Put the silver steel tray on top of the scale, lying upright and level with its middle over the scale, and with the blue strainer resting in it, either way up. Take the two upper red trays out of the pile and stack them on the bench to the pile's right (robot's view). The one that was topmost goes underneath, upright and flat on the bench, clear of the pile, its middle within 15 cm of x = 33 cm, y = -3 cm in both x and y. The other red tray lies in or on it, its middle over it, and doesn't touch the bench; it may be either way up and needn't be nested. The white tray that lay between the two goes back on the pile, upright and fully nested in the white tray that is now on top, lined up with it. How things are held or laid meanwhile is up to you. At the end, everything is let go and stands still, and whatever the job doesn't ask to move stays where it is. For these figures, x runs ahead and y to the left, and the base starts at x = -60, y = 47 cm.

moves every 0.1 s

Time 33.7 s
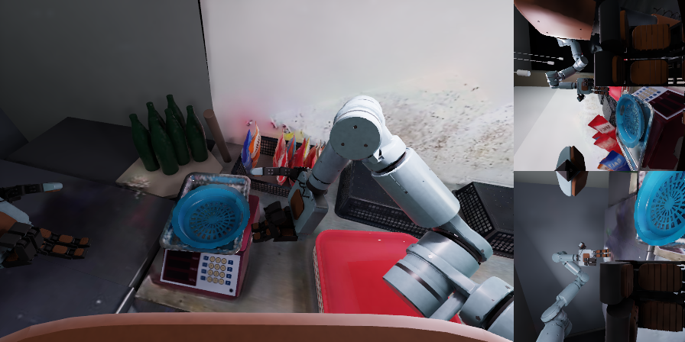C545 R498611335403479508522416549143e573589293 L396610324595477522530586460142e350598272 E500545

B493482493
B493482493
B493482493
B494482493
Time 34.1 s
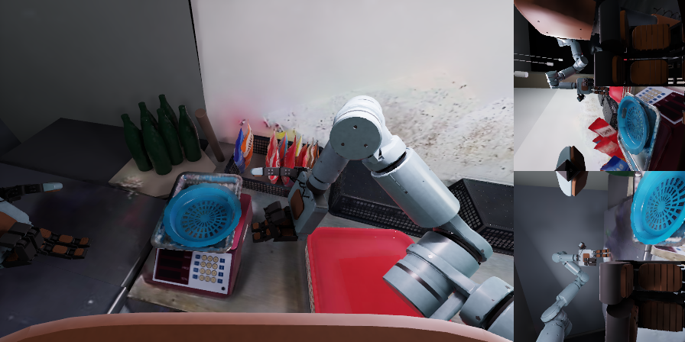C545 R498611335403479508522416549143e573589293 L396610324595477522530586460142e350598272 E500545

B494482493
B494482492
B493482492
B493482493
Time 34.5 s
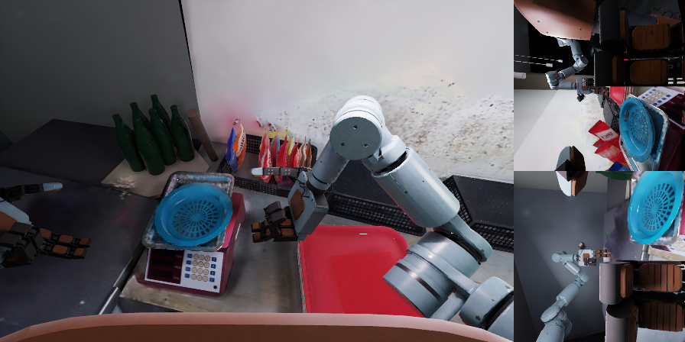C545 R498611335403479508522416549143e573589293 L396610324595477522530586460142e350598272 E500545

B493482493
B493482493
B494482493
B494482493
